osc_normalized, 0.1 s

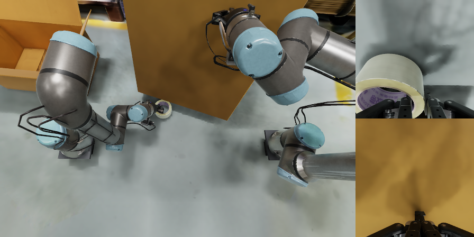R 285 -141 665, 88 -6 -48, 6 100 -1, 0. L 250 141 44, 50 -18 -84, 33 94 0, 20. Camera -196 19 1079, 33 -1 -94, 1 -100 1

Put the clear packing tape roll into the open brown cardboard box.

[0.000, 0.000, 0.000, 0.000, 0.000, 0.000, 1.00, -0.033, 0.015, 0.006, 0.000, 0.000, 0.000, 1.00]
